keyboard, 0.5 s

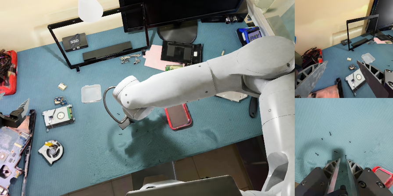R -36 787 161, 0 100 1, 72 0 69, 16. L -406 647 191, 18 57 80, 97 3 -24, 78. Camera 824, 0 96 29, 100 0 0

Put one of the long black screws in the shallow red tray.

R> d3 f6 w1 x1
